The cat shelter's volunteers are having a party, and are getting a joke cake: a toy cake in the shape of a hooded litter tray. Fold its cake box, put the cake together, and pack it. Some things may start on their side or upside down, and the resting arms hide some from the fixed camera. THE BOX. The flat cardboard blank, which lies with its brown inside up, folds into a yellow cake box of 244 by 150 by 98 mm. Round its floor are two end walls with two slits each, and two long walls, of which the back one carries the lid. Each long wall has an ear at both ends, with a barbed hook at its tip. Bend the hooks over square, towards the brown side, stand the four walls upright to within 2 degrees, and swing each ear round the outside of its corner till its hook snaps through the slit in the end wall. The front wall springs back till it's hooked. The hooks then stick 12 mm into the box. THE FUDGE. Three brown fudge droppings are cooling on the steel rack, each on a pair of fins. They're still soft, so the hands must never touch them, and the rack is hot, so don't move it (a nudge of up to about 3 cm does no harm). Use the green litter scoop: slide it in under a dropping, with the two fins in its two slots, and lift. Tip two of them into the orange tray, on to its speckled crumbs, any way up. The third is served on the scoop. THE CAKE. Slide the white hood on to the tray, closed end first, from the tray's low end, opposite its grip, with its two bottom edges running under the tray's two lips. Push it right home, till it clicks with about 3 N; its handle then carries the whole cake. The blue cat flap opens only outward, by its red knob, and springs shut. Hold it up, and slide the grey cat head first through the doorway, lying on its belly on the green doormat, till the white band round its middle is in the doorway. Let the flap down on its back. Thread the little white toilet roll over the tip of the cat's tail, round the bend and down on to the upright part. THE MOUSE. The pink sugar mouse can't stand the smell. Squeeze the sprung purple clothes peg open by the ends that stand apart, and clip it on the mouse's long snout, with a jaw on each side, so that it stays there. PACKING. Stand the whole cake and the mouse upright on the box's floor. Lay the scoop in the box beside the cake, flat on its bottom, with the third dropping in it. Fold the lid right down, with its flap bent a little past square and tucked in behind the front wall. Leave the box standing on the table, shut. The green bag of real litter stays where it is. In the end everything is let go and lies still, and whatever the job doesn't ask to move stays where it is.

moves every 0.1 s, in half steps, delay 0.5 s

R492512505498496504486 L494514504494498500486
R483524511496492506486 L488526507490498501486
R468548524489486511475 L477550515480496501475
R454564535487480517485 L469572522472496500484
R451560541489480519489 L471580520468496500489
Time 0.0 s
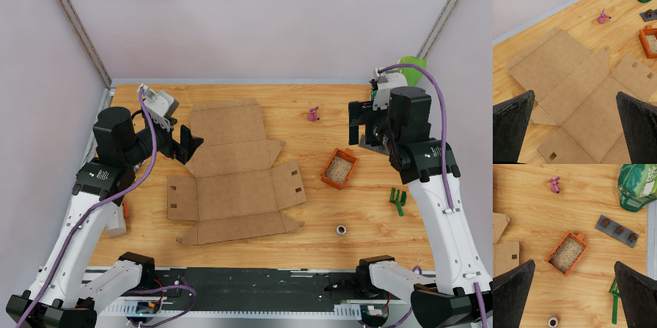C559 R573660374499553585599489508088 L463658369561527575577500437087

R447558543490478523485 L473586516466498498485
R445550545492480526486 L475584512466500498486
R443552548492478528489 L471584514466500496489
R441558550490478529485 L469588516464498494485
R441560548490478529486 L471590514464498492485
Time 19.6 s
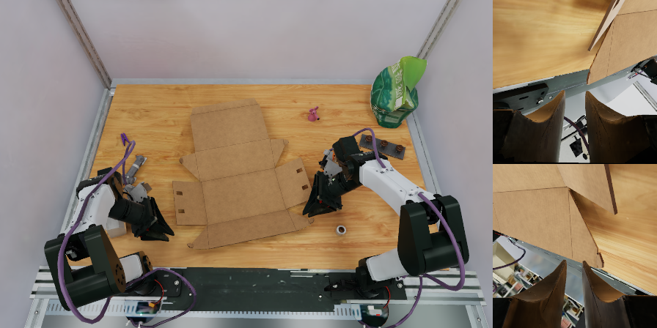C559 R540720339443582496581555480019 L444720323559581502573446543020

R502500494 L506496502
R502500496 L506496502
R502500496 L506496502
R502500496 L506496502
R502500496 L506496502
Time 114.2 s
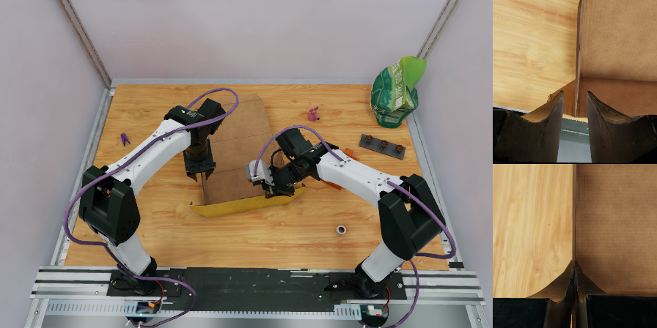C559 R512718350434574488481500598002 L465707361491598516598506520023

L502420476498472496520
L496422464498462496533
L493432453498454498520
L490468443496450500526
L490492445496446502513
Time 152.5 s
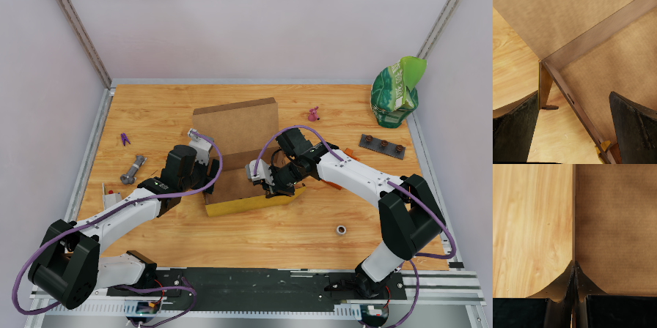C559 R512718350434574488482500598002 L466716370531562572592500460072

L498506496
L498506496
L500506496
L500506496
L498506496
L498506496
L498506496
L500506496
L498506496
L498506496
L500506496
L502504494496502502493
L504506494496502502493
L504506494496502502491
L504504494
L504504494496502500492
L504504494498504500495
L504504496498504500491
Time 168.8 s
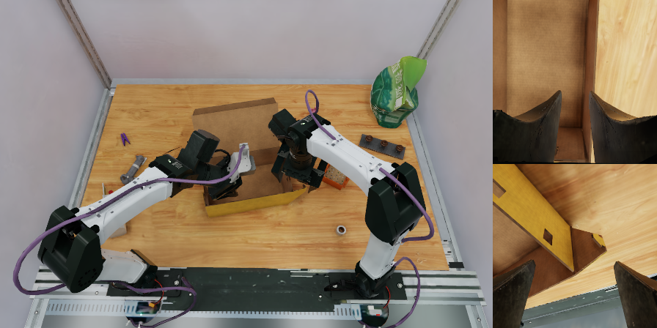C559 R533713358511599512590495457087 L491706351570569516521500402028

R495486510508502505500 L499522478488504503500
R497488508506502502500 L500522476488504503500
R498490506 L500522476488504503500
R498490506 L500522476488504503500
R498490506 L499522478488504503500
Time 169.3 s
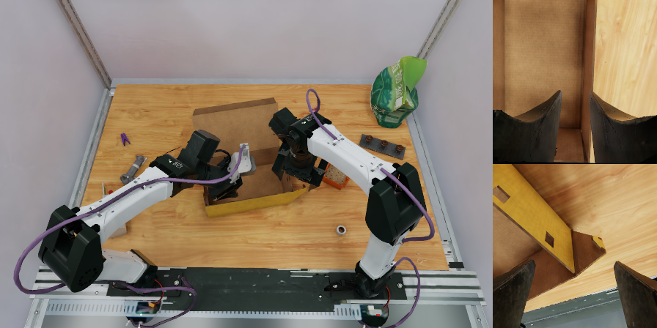C559 R533712360511598515590496456087 L491706351571569515521500402028

R498490506 L500522476488504503500
R498490506 L497520478488504503500
R498490506 L497518480490504501500
R498490506 L497518480490504501500
R498494504 L497518480490502501500
R498498502 L495516482490502501500
L497516482492502501500
L497514482492502501500
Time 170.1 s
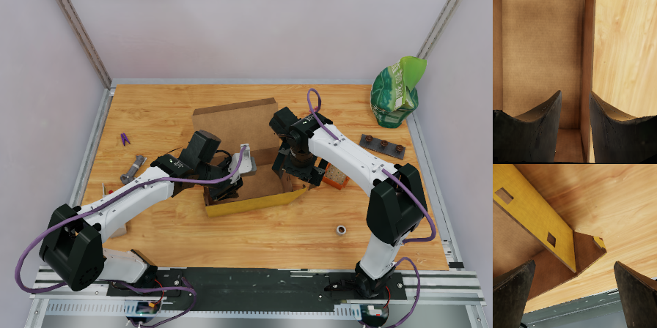C559 R533711360511598516589497455087 L491707350571570514520499402028

L497514484492502501500
L497512484492502501500
L497512484492502501500
L497512484492502501500
L497512484492502501500
L497512484492502501500
L497512486492502501500
L497510488494502502500
L499508490
L499506492
L499506492
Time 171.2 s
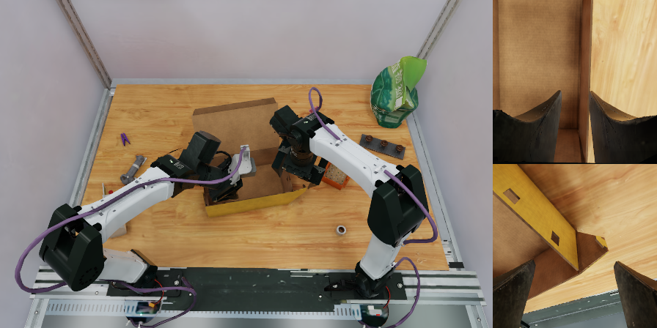C559 R533710361510598518589499455087 L491708350571570512520498402028

L498506494
L498506494
L498506494
L498506494
L498506494
L499508492
L499510492
L501518490
L503524492
L504524496
L508518505
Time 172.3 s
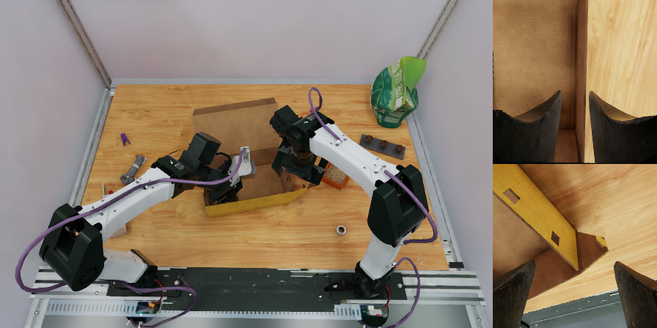C559 R533710361510598518589499455087 L491709349571570511519496402028

L509512513504498496500
L509508515504498496500
L509510515504498496500
L507510512504498496500
L507508512504498496500
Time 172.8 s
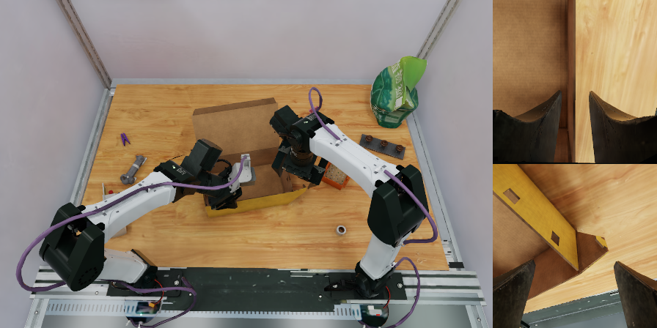C559 R533710361510598518589499455087 L490714345569572507517493402028

L507502512504498496500
L507498512504498496500
L507496512504498496500
L505496510504498496500
L505496510504498496471
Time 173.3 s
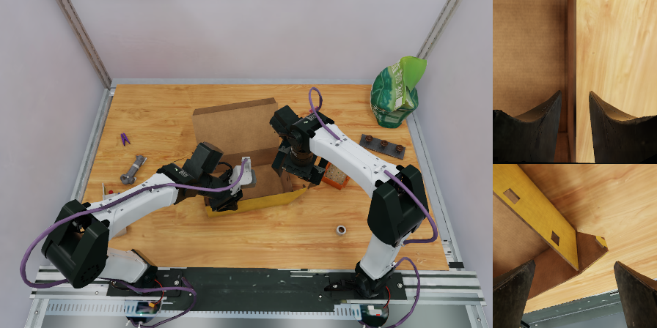C559 R533710361510598518589499455087 L490717345569572507517493402028

L505496510504498496471
L505494510504498496482
L502498504
L502498504
L502498504
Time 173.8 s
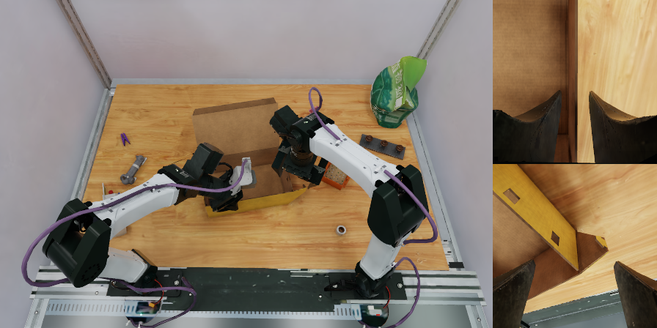C559 R533710361510598518589499455087 L490718345569572507517493402023

L502498504
L502498504
L502498504
L502498504
L502498504
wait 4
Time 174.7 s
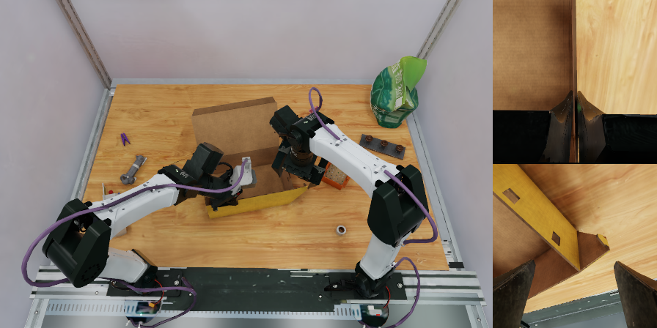C559 R533710361510598518589499455087 L491717346570571509517495402003

hold
R500504500
R500508498
R498518496
R496526496
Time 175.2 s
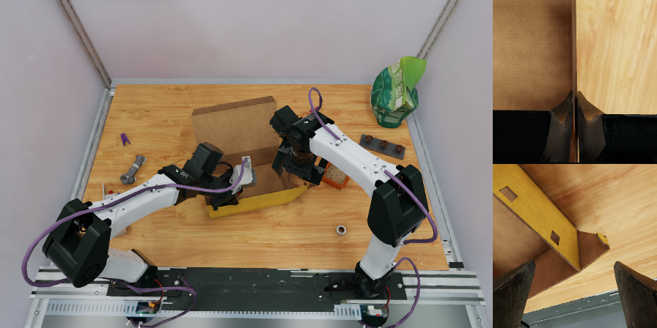C559 R533710361510598518589499455087 L491717347570571509518495402003

R494530496
R492530499
R492524501
R490516503
R490506503
R490500503
R490498507
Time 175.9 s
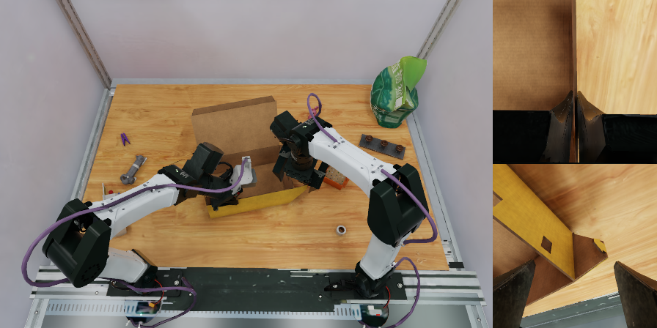C559 R534716359512598516589497455087 L491717347570571509518495402003

R491498509
R489496517
R486496527
R482496535502500502495
R479492539502498502495
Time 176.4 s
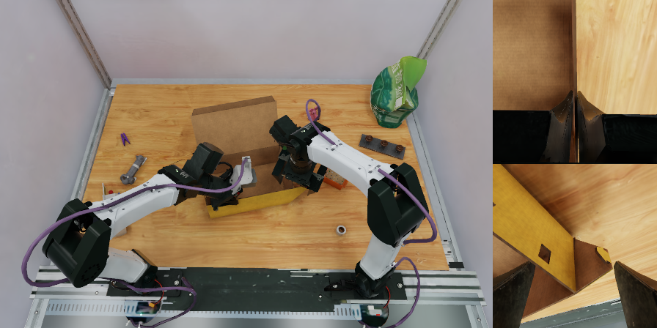C559 R534718359511598517589498454087 L491717347570571509518495402003

R482492533502498502495
R478490531502498504490
R474488532504498506495
R470488532503498508490
R468486530503498510490
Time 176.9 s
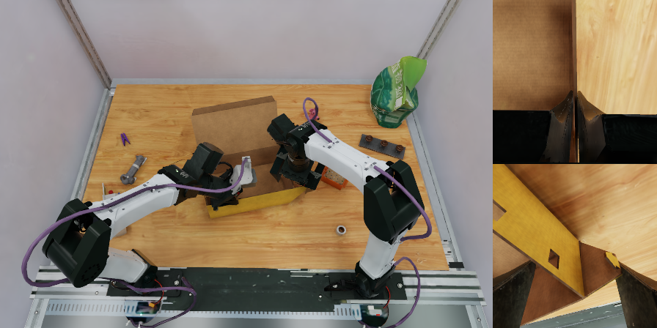C559 R532719362512598516589497454084 L491717347570571509518495402003

R468488526503498510495
R467488522503498512493 L500502496
R469488518503498512500 L500502496
R471488516503498512495 L500502496
R473488514501498512500 L498502496
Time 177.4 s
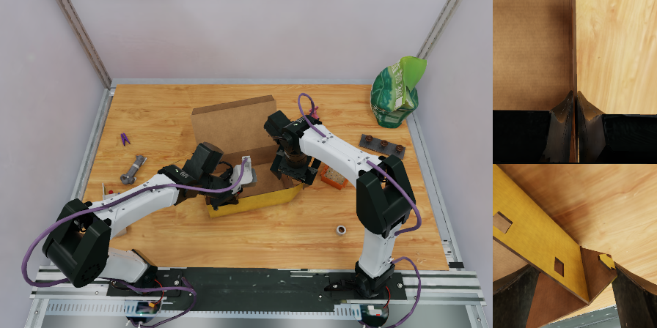C559 R532719365516597516589493454072 L491717347570571510518496402003

R473488514501498512500 L498502496
R471488514501498512500 L500502496
R473488512501498512500 L500502496
R473490512501498512500 L500502496
R473490512501498512500 L498502496
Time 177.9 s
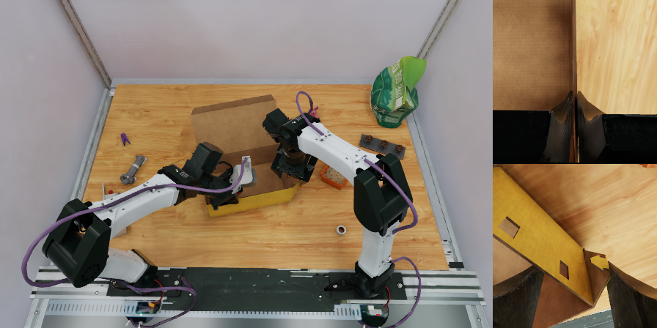C559 R532719366516597517589493454066 L491717347570571510518496402003

R473490512501498512500 L498502496
R473490512501498512500 L498502496
R473490512501498512500 L500502494
R475490510501498510500 L500502494
R482492507501498508500 L500502494
R490496503 L498502496
R496498502 L498502496
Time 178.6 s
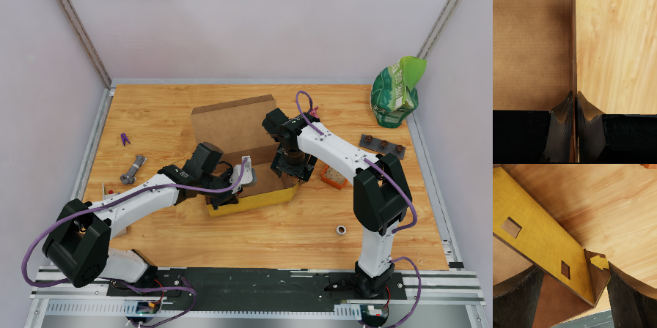C559 R531719366516597517589494454066 L491717347570570510518496402003

L498502496
R498498504 L498502496
R498498504 L498502494
R498498502 L500502494
L500502494
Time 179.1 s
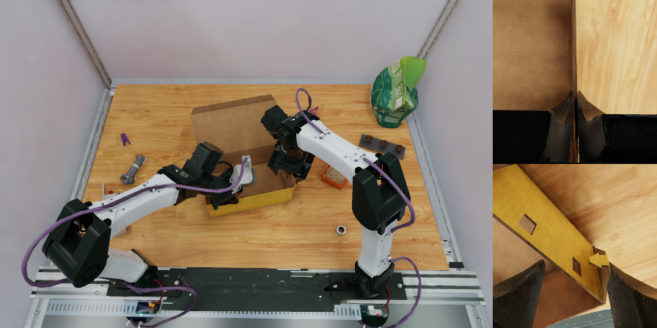C559 R529718368512598517589497454066 L491717347570570510518496402003

L498502496
R498498502 L498502496
L498502496
R498498502 L500502494
R495498508502498502493 L498502494
R495498512502496502493 L500502496
R493498514502496502492 L498502496
R487498515502498502495 L500502494
R487500515 L500502494
R487500513 L501502492
R489500511504502504494 L501502492
R491500511504502504494 L501502490
R491500509504502504490 L503502490
R491500509504502504493 L503502490
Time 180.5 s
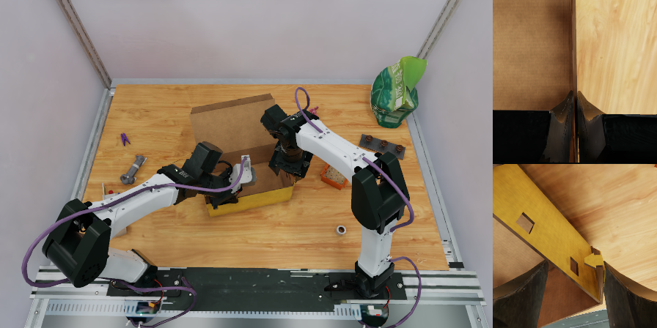C559 R528718368512598517590496457058 L491717348570570511519496402003

R491500507504502504490 L503502490
R491500507504502504493 L503502490
R491500507504502504489 L503502490
R491500507504504504492 L503502490
R494500506504504504489 L503502490
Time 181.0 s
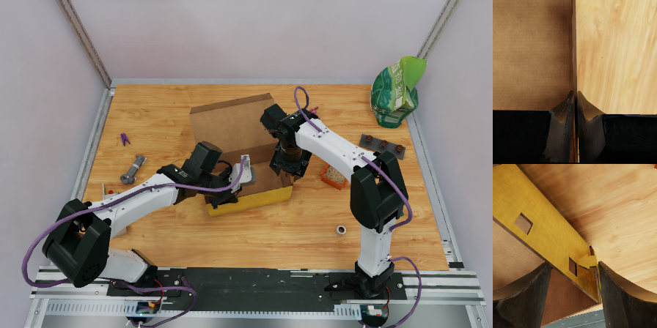C559 R529718368512598516590496458050 L491717348570570511519496402003

R494500506506504504492 L503502490
R494500506506504504492 L503502490
R494500506506504504495 L503502490
R494500506506504504495 L503502490
R494500504506504504495 L503502490
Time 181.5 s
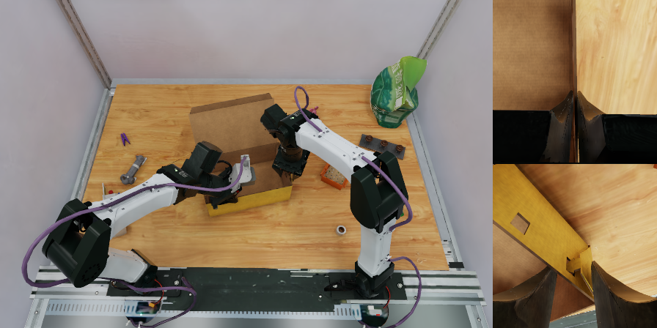C559 R529718368512598516591496458037 L491717348570570511520496402003

R494500504506504504490 L503502492
R494500506506504504490 L503502492
R494500506506504504490 L503502492
R496500506506506504486 L503502492
R496500506506506504493 L503502492
R496500506508508505493 L502502494
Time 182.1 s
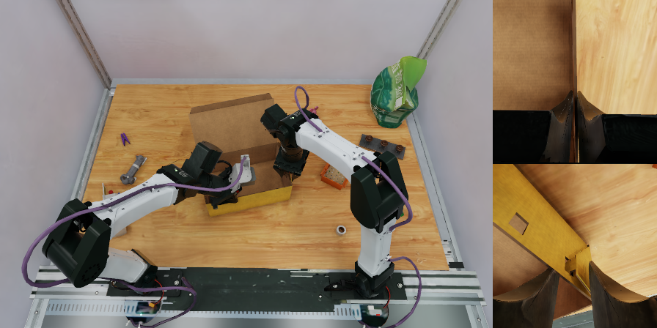C559 R529718368512598515591495458032 L491717348570570511520496402003

R495500508508508505493 L500502494
R495500508508508505490 L500502494
R495498508508508505490 L502500494
R495498508508508505490 L502502494
R495498508508510505490 L502500494
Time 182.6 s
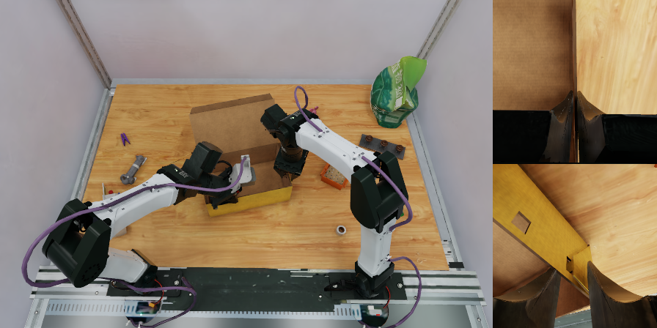C559 R529718367512598515591495460030 L491717348570570511519496402003

R495498508508510505490 L502500494
R495498508508510505515 L502500494
R495498508508510505515 L502500494
R495498508508510505514 L502500494
R502500502504508500500
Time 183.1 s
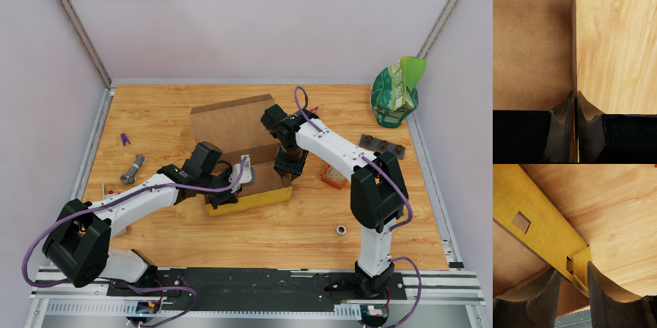C559 R529718367511598515592495460029 L491717348570571511519496402003

R502498500504506500500
R502498502
R502496502
R502496502
R502496502
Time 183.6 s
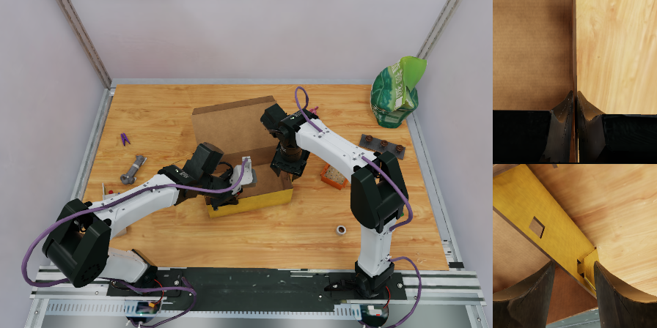C559 R528718368510598516591498458044 L491717347570571510518496402003

R502492502
R502486502
R502474502
R502460500
R502448500
R502438500
R507444492
R511454487
R513468483496498496500 L498500504
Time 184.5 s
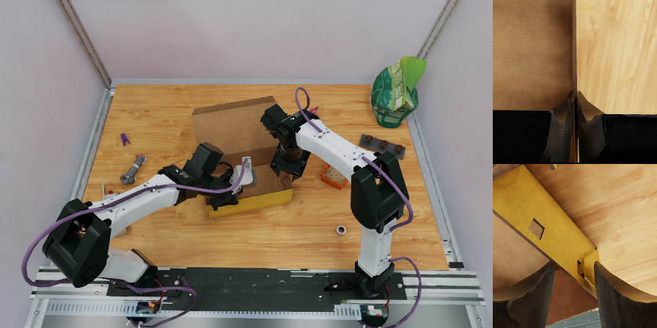C559 R528718368510598516590498457044 L491717347570571510518496402003

R515478481494498494500 L498500504
R517484479492498493500 L498500504
R517488479493496491500 L498500504
R517488479493496491500 L498500504
R517488479493496491500 L498500504
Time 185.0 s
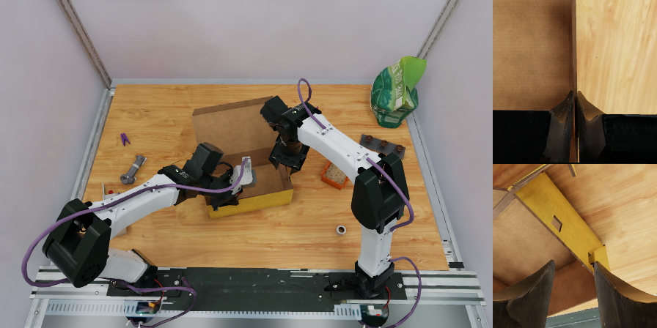C559 R526711371507598521589503455044 L491717346570570509517495402003

R517488479493496491500 L498500504
R517488479493496491500 L498500504
R517488479493496491500
R517488479493496491500
R515490481493496491500
R515494483494498494500
R511498487496498494500
R509500491
R509500493
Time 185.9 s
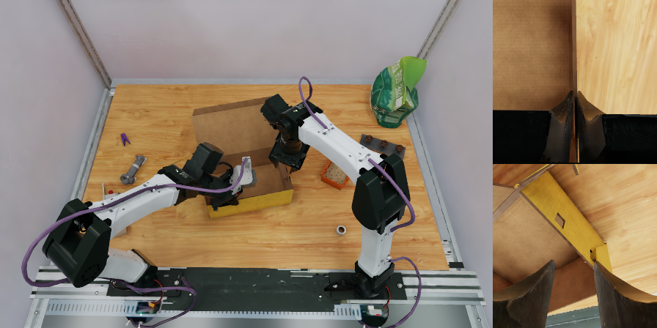C559 R526710371507598520589503455044 L491717346570570509517495402003

R509502493
R508500495
R508500495
R508500495
R508500495
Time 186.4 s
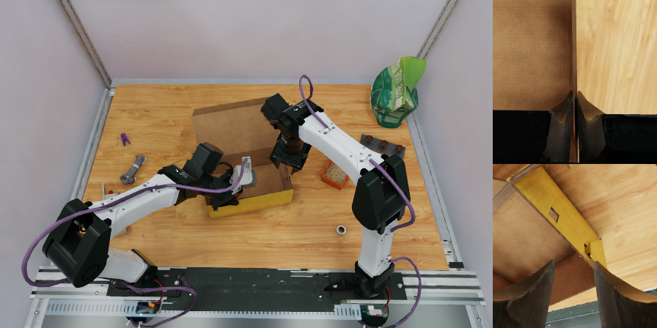C559 R527709369508598519589501455044 L491717346570570509517495402003

R508500495
R508500497
R506502496
R506502498
R504504498
R504504500
R504504500
R506504500
R506504500
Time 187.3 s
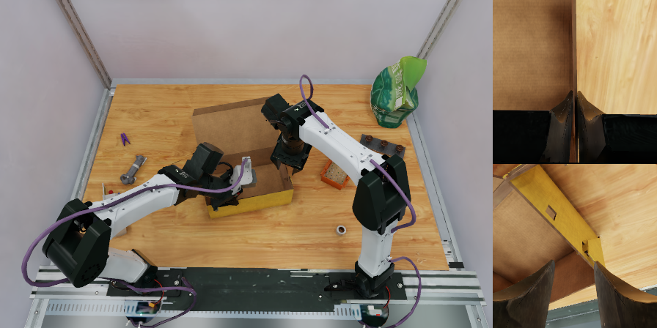C559 R527709369509598518589500455044 L491717346570570509517495402003

R506504500
R506504500
R506504500
R518498501500494500500
R532492504500492502500
R556482508504484506510
R575474515505478510510
R563480514503480510508
R555480522507472514507
R542486525509462517507
R540492527511454521511
R540490535515450523507
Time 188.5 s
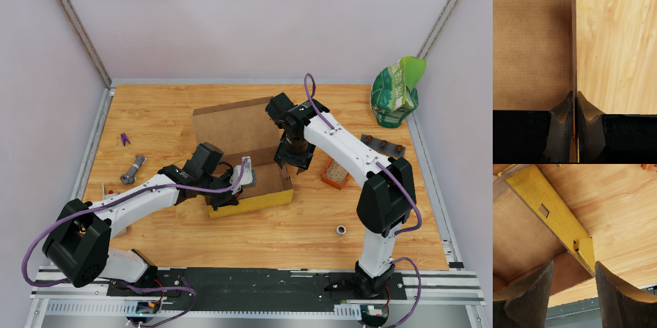C559 R532706368508598520592500460050 L491717346570570509517495402003

R524490538521446523511
R508494537523444522507
R498498538525444522510
R491500542529446520506
R487502543531446520510
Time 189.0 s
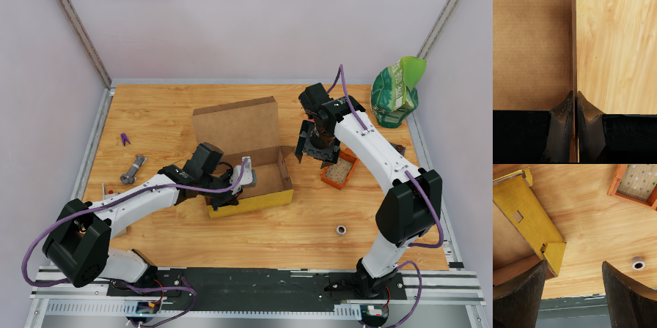C559 R546700371498597525597508477065 L491717346570570509517495402003

R483502545533448520507
R477502547537448518509
R471502548539450519505
R465504546541450517500
R459502549543452517500
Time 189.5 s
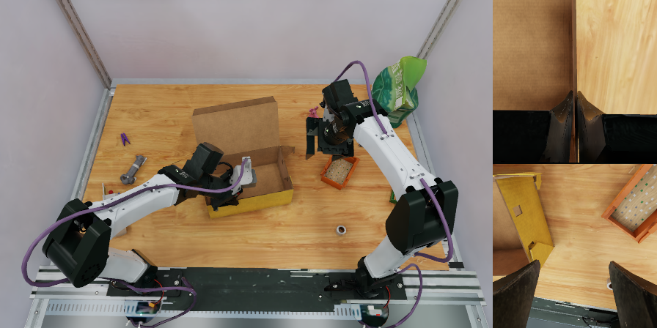C559 R550700374484593532599516504077 L491717346570570509517495402003

R453504551545452515500
R447506551547454513500
R431510550549454513500
R419512549549456511500
R425502541541464513500
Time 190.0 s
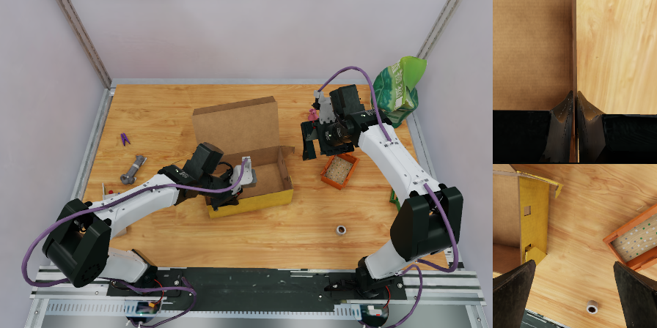C559 R548702377469587539593518533086 L491717346570571509518495402003

R427498539535470512500
R437498538531476512500
R438504534527478512500
R440512526521480509500
R448514525517484509500
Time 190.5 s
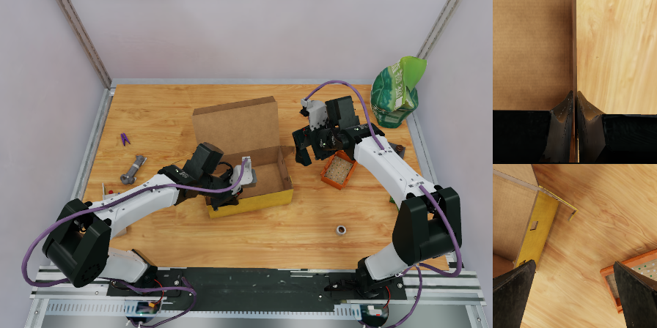C559 R542707381458578547582511556086 L491717346570571509518495402003

R460514523513488509500
R467518520510490507500
R469518518510490507500
R465520518508490505500
R465524516508490505500
